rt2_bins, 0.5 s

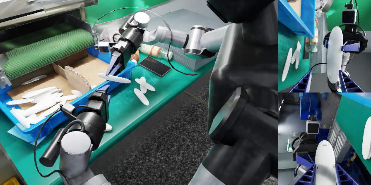R 446 -21 176, 8 96 -25, 11 -26 -96, 29. L 411 41 159, 29 -95 -8, 1 -8 100, 44. Camera 88 496 625, 31 -69 -65, -91 -41 0

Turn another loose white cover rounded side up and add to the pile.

0 132 133 129 155 145 115 211 125 124 137 90 123 128 146
